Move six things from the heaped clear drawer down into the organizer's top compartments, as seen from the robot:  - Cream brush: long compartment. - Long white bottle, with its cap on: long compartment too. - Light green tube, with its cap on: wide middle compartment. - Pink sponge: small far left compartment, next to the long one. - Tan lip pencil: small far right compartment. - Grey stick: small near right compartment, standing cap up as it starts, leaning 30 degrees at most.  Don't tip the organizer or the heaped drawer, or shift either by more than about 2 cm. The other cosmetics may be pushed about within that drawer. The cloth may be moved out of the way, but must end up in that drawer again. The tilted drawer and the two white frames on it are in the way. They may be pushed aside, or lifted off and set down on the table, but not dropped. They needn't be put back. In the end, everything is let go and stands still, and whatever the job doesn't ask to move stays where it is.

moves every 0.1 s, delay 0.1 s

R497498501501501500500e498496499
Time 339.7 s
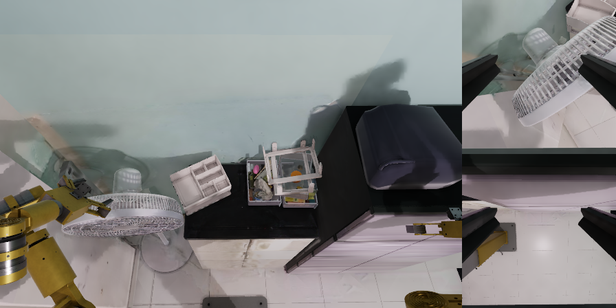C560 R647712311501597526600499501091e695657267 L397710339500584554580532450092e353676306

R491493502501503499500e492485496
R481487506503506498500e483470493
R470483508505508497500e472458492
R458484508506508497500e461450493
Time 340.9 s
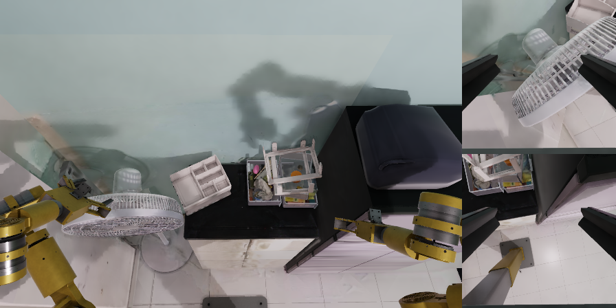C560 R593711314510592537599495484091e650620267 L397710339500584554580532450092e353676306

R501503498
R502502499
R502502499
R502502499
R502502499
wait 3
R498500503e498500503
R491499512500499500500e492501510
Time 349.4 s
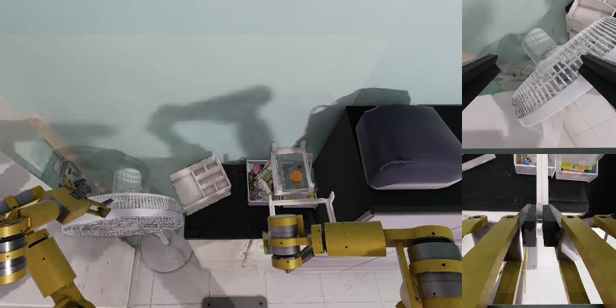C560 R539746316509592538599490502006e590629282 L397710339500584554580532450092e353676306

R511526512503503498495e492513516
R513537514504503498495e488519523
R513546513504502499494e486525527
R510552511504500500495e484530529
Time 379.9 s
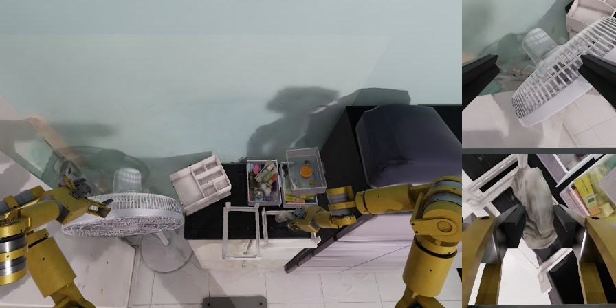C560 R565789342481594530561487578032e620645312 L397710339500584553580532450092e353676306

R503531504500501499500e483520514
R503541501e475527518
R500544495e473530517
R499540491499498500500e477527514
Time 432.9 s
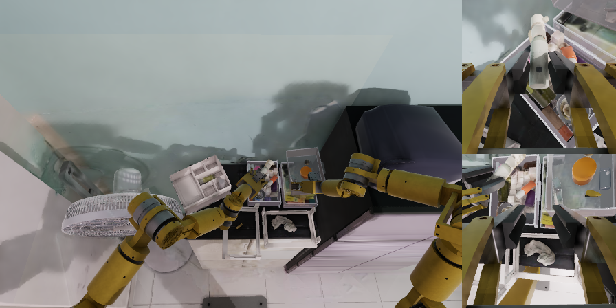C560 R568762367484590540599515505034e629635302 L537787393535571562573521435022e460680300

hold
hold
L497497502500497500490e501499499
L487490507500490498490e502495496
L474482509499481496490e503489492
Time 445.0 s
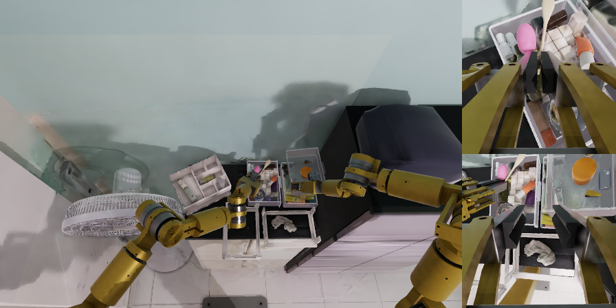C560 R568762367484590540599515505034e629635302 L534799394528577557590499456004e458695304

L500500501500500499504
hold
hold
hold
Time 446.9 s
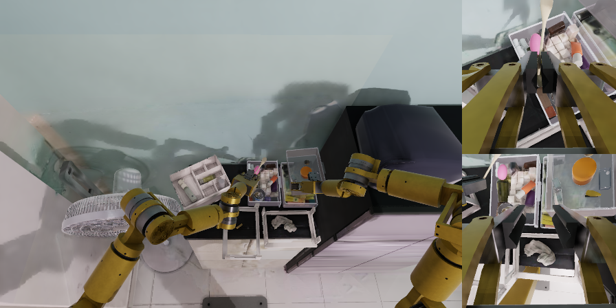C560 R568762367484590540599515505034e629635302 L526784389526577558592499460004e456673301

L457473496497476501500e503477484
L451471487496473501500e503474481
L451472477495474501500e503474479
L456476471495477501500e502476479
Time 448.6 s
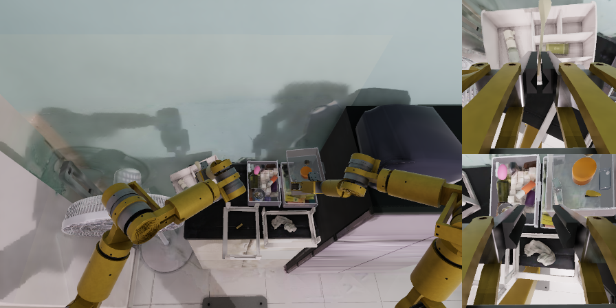C560 R568762367484590540599515505034e629635302 L470766375479594528588506546004e448660300

L472502489487488494500e479507519
L489500496495496497500e491504508
L498501499
hold
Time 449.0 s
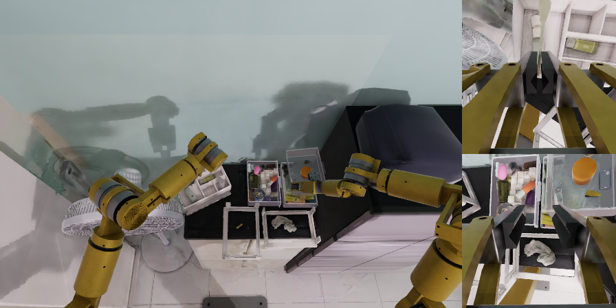C560 R568762367484590540599515505034e629635302 L460767371483598510582509557004e441663307

hold
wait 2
L501519502e504511503
L503555504e508526509
L502562501e508530510
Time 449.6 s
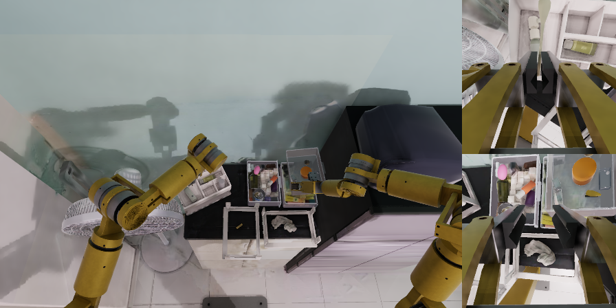C560 R568762367484590540599515505034e629635302 L461775374484598512582507557004e441665308

L499536495e504518506
L499509497
L500501500
hold
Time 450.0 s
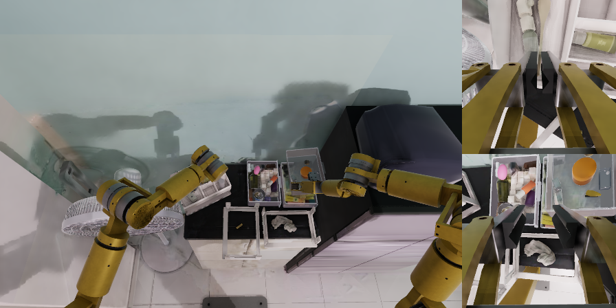C560 R568762367484590540599515505034e629635302 L461785372483598510582509557004e443670310

hold
L501506498e503503500
L504518493e506506499
L505521491e506507499
L502511494e503505500
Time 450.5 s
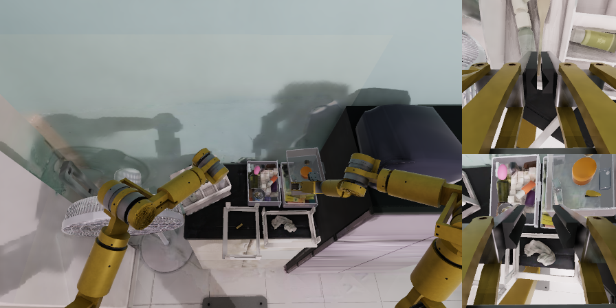C560 R568762367484590540599515505034e629635302 L463790371483598511582508557004e444671310

L500503498
hold
hold
hold
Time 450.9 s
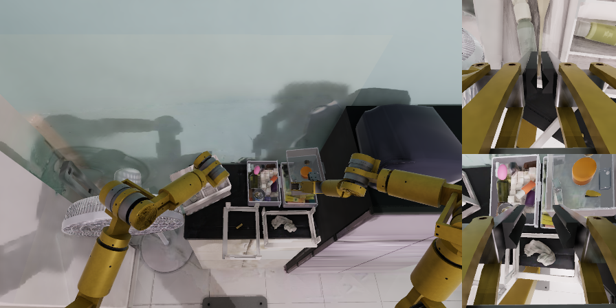C560 R568762367484590540599515505034e629635302 L463790370483598510582508557004e444671309

L500501500500500500521
L500501500500500500521
L500500500500500501515
hold
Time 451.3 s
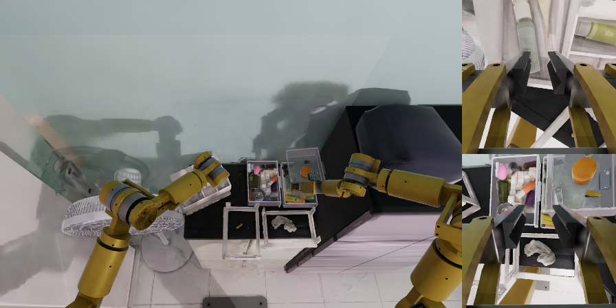C560 R568762367484590540599515505034e629635302 L463791370483598510582509557023e444672309

hold
hold
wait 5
L500486500e498492498
L500458501e495481495
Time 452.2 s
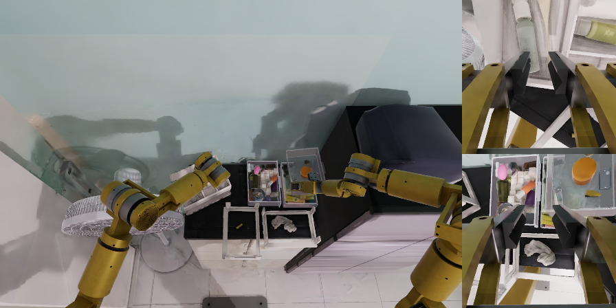C560 R568762367484590540599515505034e629635302 L462790369481598509582510557023e444671309

L501451502e494478493
L503472503e497487496
L501492501
L500500500
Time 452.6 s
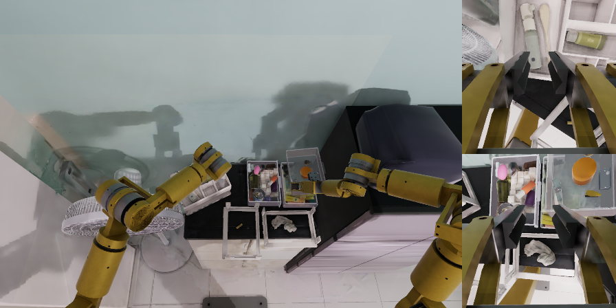C560 R568762367484590540599515505034e629635302 L463777370482598511582509557023e444666307

hold
hold
hold
L500500500500500500514
L500500500500500500514
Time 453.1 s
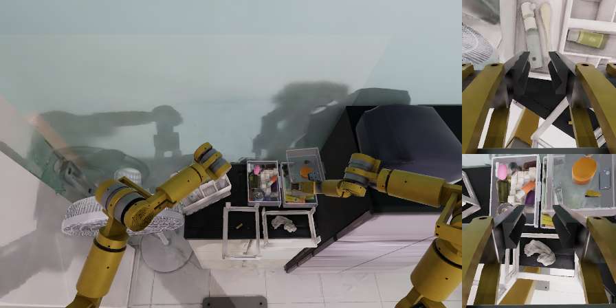C560 R568762367484590540599515505034e629635302 L463777370482598510582509557025e444666307

L500500500500500500510
hold
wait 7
L504499504501501499500e501498499
L516498511505505498500e505496494
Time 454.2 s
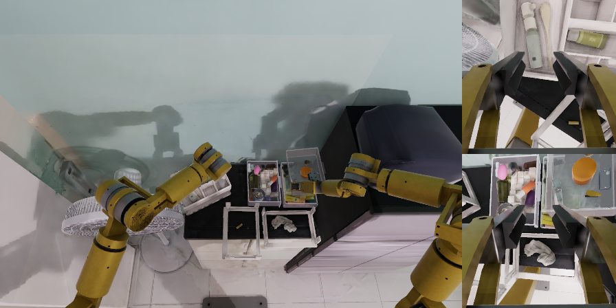C560 R568762367484590540599515505034e629635302 L463777370482598511582509556036e444666306

L530497520510511498500e511493488
L543494524513516498500e516491483
L550491524515518497500e518490480
L552489520515518497500e517490479
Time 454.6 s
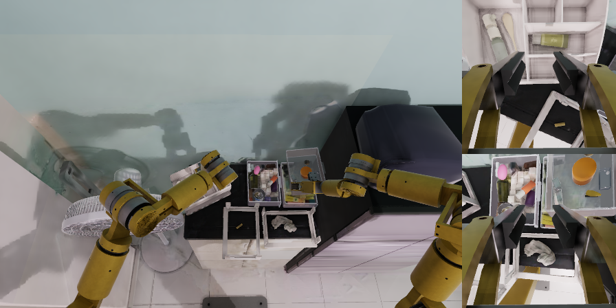C560 R568762367484590540599515505034e629635302 L480775381492595531592495539036e449664302

L548488514513517498500e516492480
L540490509510514499500e513495484
L524493504506509499500e508497489
L509497501502504500500e504498495
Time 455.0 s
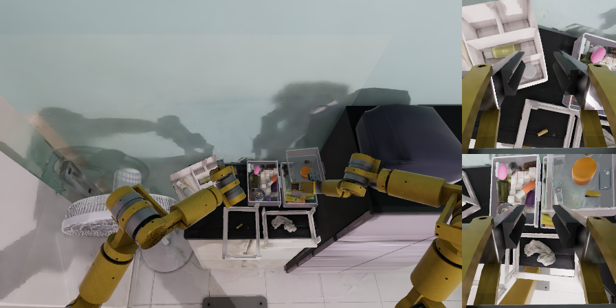C560 R568762367484590540599515505034e629635302 L497772385502589545598488518036e454661296

hold
hold
hold
hold
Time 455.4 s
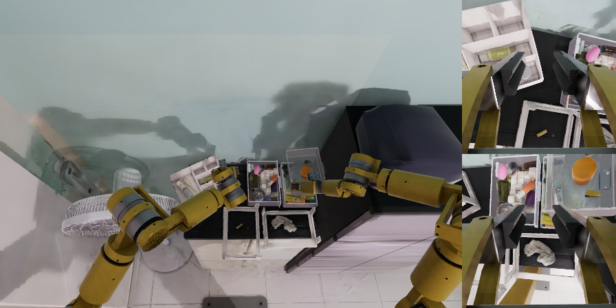C560 R568762367484590540599515505034e629635302 L497771386502589546598489518036e455662295

L504503503501501499500e501502500
L513509513504505498500e504509503
L524517522506510498500e507518506
L534525526508515498500e509527509
L541529524510517497500e510531509
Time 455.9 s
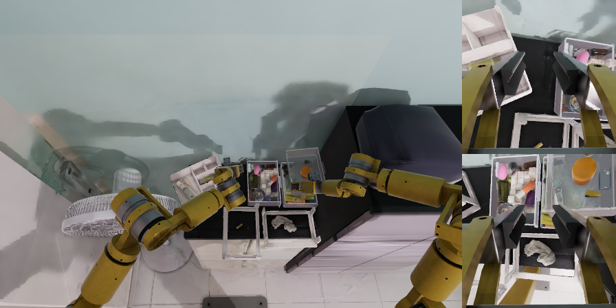C560 R568762367484590540599515505034e629635302 L507776395512584553599484502036e457667297

L544531518510519497500e510533507
L545531511509520498500e510534506
L541527503508517498500e508531504
L534522497506514498500e506524502
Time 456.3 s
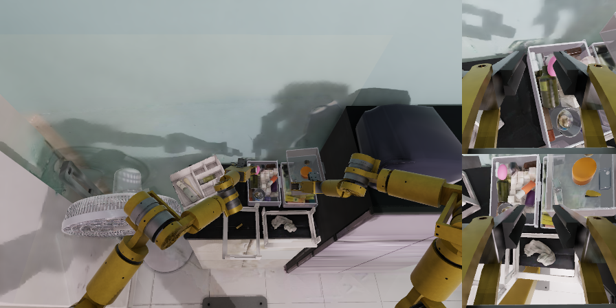C560 R568762367484590540599515505034e629635302 L526785402532574559594481472036e460679300

L520516495503509499500e504515501
L506508498501503499500e502507500
L501502500
hold
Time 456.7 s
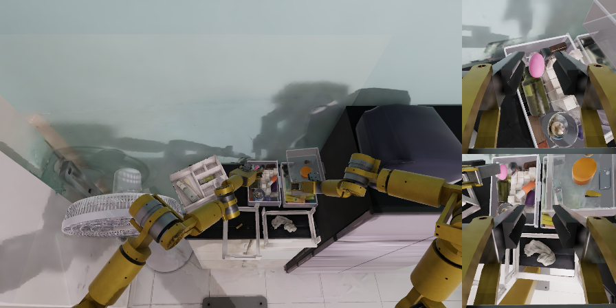C560 R568762367484590540599515505034e629635302 L531789401538572559592481465036e461684300

hold
hold
hold
L502507501e499508503
L505521505e499525507
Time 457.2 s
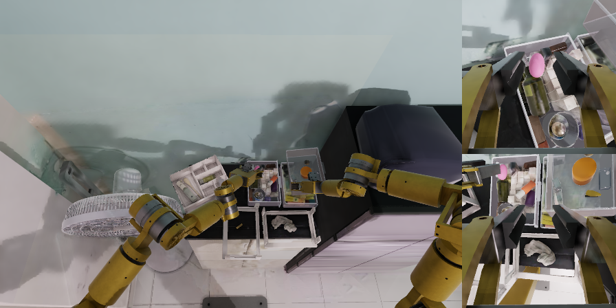C560 R568762367484590540599515505034e629635302 L532790401538572559591481464036e461687301

L505534507e498539508
L502532504e498535506
L500518500e499517503
L499506499
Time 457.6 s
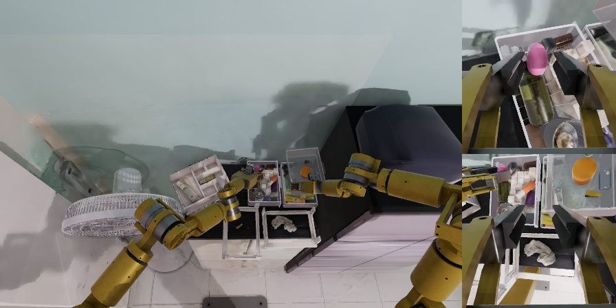C560 R568762367484590540599515505034e629635302 L534800403538572558591481464036e461696303

hold
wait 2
L500499500500500500495
L500499500500500500495
L500500500500500500495
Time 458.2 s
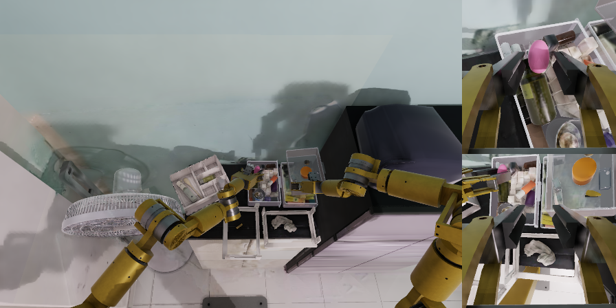C560 R568762367484590540599515505034e629635302 L533801403538572558591481464033e461697303

L500500500500500500495
L500500500500500500495
L501500500500500500495
L501500500500500500495
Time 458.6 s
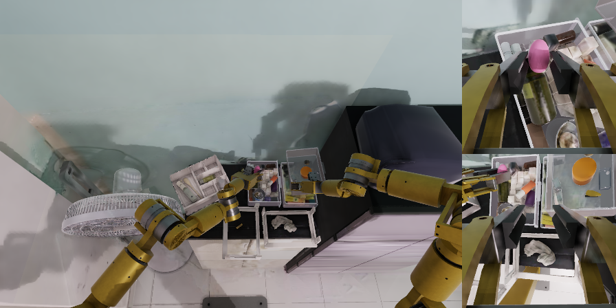C560 R568762367484590540599515505034e629635302 L534800403538572558591481464027e461697303

L500500500500500500495
L500500500500500500495
L500500500500500500495
L500500500500500500495
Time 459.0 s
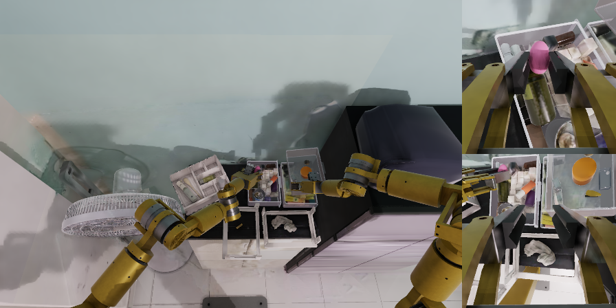C560 R568762367484590540599515505034e629635302 L534800403538572559591481464021e461697303

L499500500500500500495
L500500500500500500495
L500500500500500500495
L500500500500500500495
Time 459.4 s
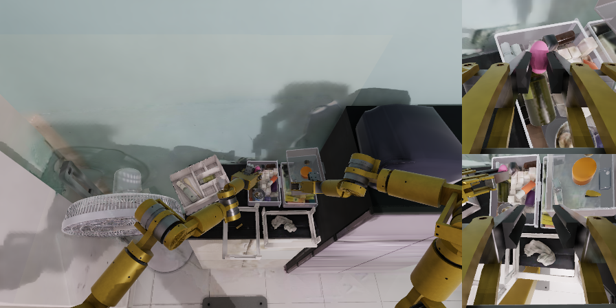C560 R568762367484590540599515505034e629635302 L534800403538572558591481464017e461697303

L500500500500500500495
L500500500500500500508
hold
hold
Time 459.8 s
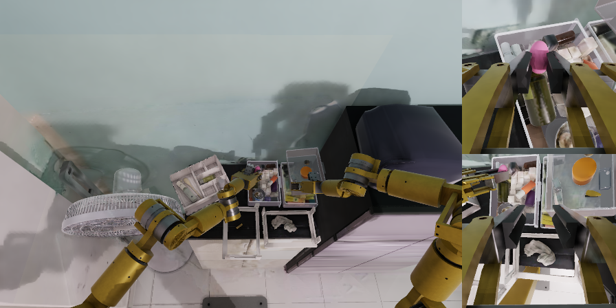C560 R568762367484590540599515505034e629635302 L534800403538572558591481464017e461697303

hold
L499497499e499496501
L498488496e500483499
L494478493e501470495
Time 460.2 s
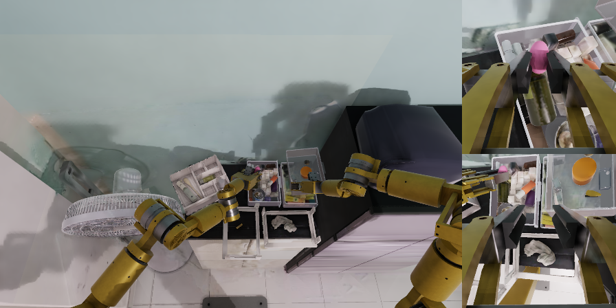C560 R568762367484590540599515505034e629635302 L533800401538572558592481465017e461693302

L490472494e502463492
L487472495e501465491
L489479498e500476493
L495489501e500490497
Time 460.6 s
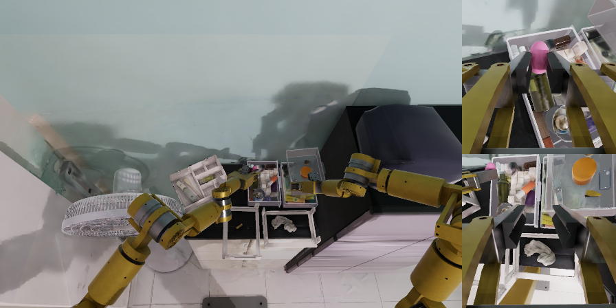C560 R568762367484590540599515505034e629635302 L528790399538572558592481465017e461682300

L499497501
hold
hold
hold
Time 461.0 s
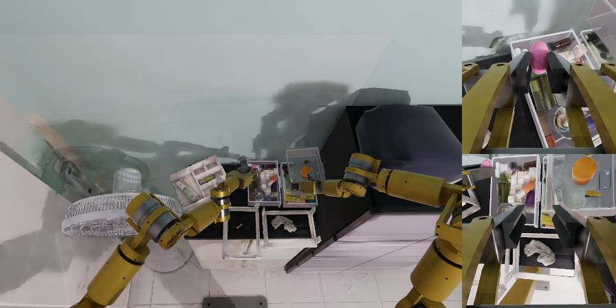C560 R568762367484590540599515505034e629635302 L528790399538572558592481465017e461679299

L485492500498494501500e499489497
L456479500496481501500e504471484
L451473500497478501500e507469478
L475482501501490501500e508484482
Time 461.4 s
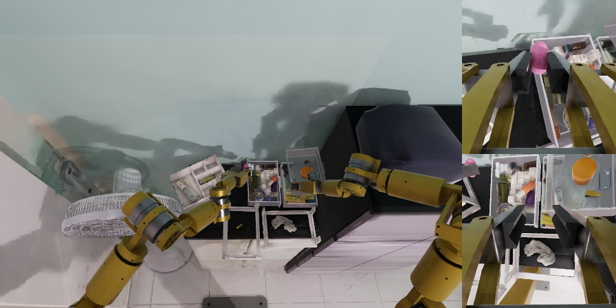C560 R568762367484590540599515505034e629635302 L514784399523575561597481486017e460674298

L495494501e510498488
Le511503490
Le511504490
Le511504490
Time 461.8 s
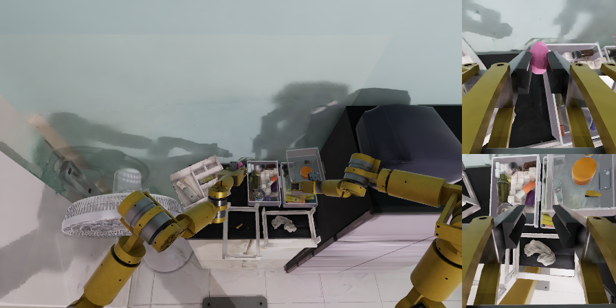C560 R568762367484590540599515505034e629635302 L513783399523575562597481487017e460670296

L499498502500499500500e499500501
L494494508501497500500e496500504
L488489516501493500500e493501508
L480487522500490500500e489502512
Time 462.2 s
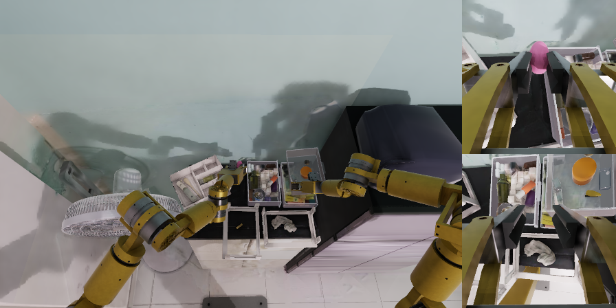C560 R568762367484590540599515505034e629635302 L510780402519574564598483491017e458670298

L474487522498488499500e486503515
L466488521496486500500e483504517
L459490517493484499500e481506519
L455495509490483498500e479506519
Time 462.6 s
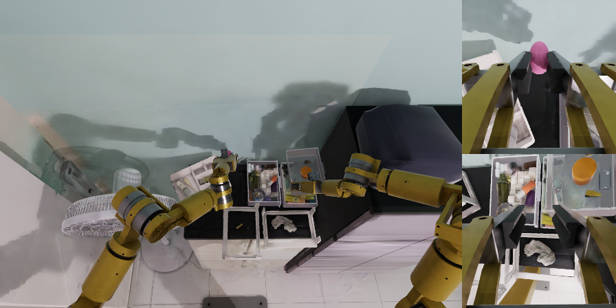C560 R568762367484590540599515505034e629635302 L496774411506578562598484512017e452671304

L454499500488484498500e478507519
L456504492485485497500e478508519
L459505485484487497500e478510518
L466506481484489496500e479508515
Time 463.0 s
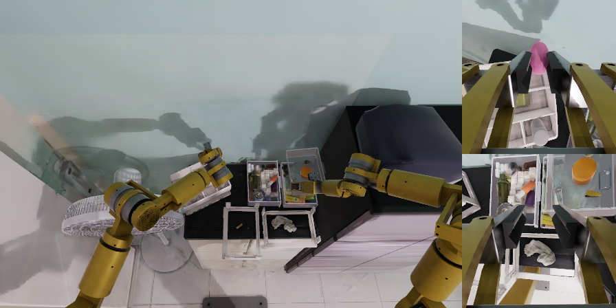C560 R568762367484590540599515505034e629635302 L477775407496589545592487536017e443674311

L473506478485491495500e481508513
L480504480487494495500e483505511
L486502484490496496500e487504508
L493502492495497497500e492502504
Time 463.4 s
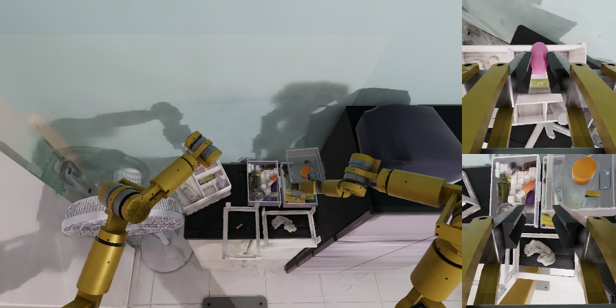C560 R568762367484590540599515505034e629635302 L468776399498596527588489547017e437677315

L497501497e496500502
hold
hold
hold
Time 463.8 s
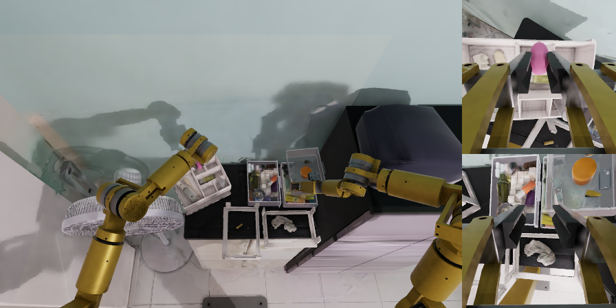C560 R568762367484590540599515505034e629635302 L467777397499597525587489548017e436679316

hold
L500514500e501507502
L500539501e500517505
L499544499e501519505
L498527496e501512503
L498507498
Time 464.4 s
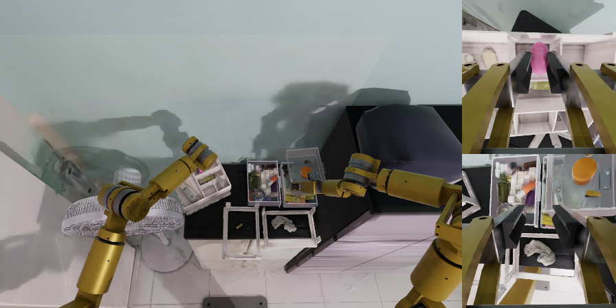C560 R568762367484590540599515505034e629635302 L467791397499597525588489547017e435682317

hold
hold
hold
L500500500500500500514
L500500500500500500508
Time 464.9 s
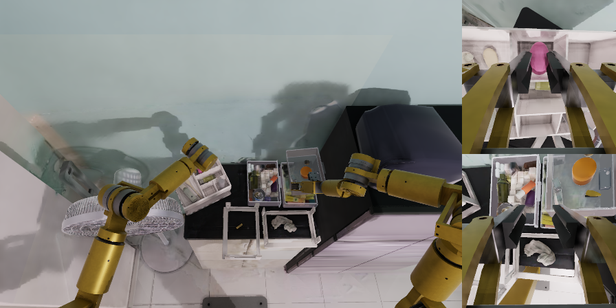C560 R568762367484590540599515505034e629635302 L467790397499597525587489547020e435682317

hold
hold
hold
hold
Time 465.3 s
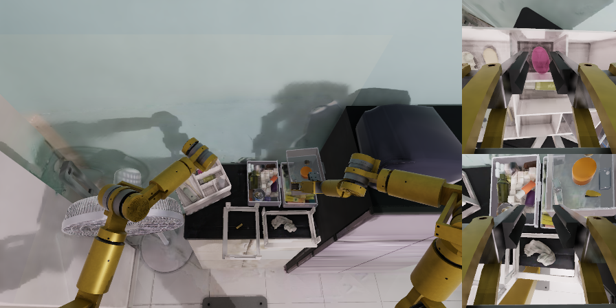C560 R568762367484590540599515505034e629635302 L467790397499597525587489547026e435682317

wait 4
L501485501e502497498
L502458501e503487495
L503451501e503484494
L504472501e501491497
